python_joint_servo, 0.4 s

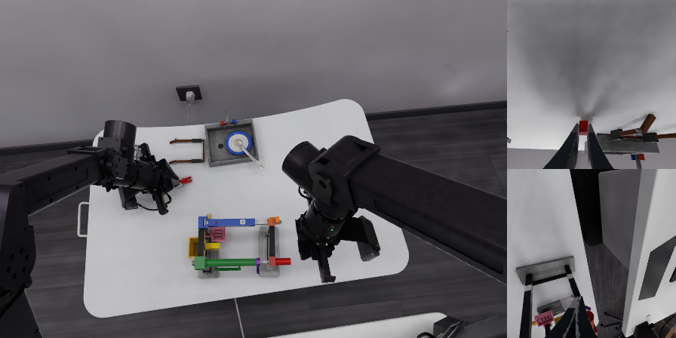R joints 33 101 66 -64 -20 129, 195 -106 141, -36 22 -91, -92 10 39, 0. L joints -11 128 76 -21 26 -118, 413 137 21, 11 -48 -87, 97 23 -1, 7. Camera 135 -7 743, 37 -5 -93, -13 -99 0
right.servo_j([0.571, 1.755, 1.159, -1.124, -0.354, 2.247])
right.gripper.move(0.000)
left.servo_j([-0.198, 2.242, 1.331, -0.373, 0.457, -2.068])
left.gripper.move(0.007)

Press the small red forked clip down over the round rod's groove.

right.servo_j([0.336, 1.960, 1.196, -1.211, -0.595, 2.451])
left.servo_j([-0.205, 2.173, 1.344, -0.443, 0.457, -2.040])
left.gripper.move(0.000)
